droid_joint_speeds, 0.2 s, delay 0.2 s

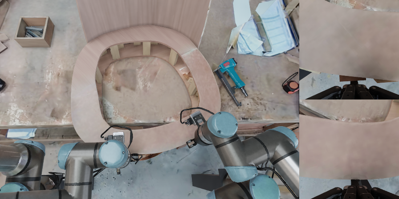R joints 109 -121 138 -107 -90 -185, 195 -241 154, -1 -1 -100, 42 -91 0, 0. L joints 0 -98 128 -121 -90 -273, 129 70 129, -1 -1 -100, 5 -100 1, 0. Camera 80 -16 999, 34 -3 -94, -3 -100 2

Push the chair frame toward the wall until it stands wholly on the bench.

[-0.01, 0.04, -0.02, -0.02, 0.00, -0.01, 1.00, 0.04, 0.01, -0.01, 0.00, 0.00, 0.04, 0.99]
